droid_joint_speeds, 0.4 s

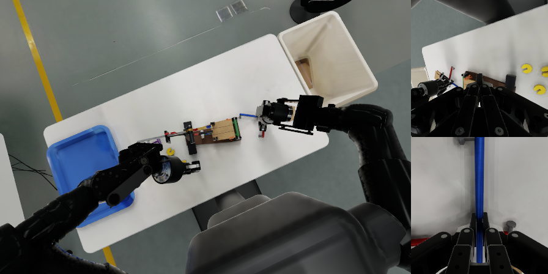R joints 50 -21 -9 62 -122 39 4, 343 -251 15, 14 -8 -99, 88 -45 16, 9. L joints -105 29 38 -106 8 -28 8, 223 87 237, -19 -48 -86, 10 86 -50, 0. Camera 235 51 926, 11 -4 -99, -33 -94 0

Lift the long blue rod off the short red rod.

[0.15, -0.25, 0.09, 0.45, 0.10, 0.24, -0.08, 1.00, 0.00, 0.00, 0.00, 0.00, 0.00, 0.00, 0.00, 1.00]
